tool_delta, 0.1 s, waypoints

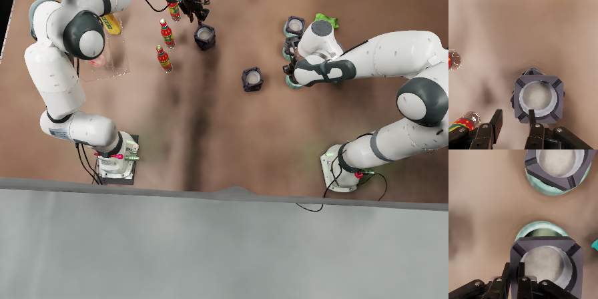R 320 1120 554, -1 100 1, 98 1 20, 12. L -129 1054 786, 1 100 0, 92 -1 -39, 36. Camera 1210, 0 98 18, 100 0 0

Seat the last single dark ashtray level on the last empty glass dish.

R511503538497498501488 L500500500500500500499
